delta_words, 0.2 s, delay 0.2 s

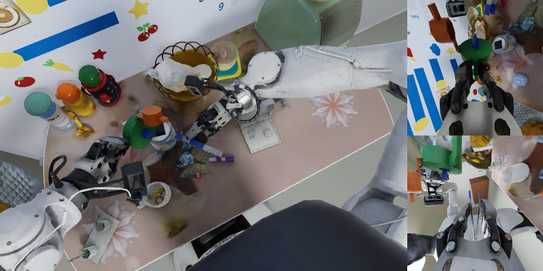R -32 616 158, -78 24 -58, 28 96 3, 21. L -188 542 123, 34 57 75, 1 80 -60, 8. Camera 914, 0 97 26, 100 0 0

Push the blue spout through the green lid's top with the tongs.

R right 11 down 52 away 23 tipaway 16 cw 2 tipright 5 close 2 L right 0 tipaway 0 close 8
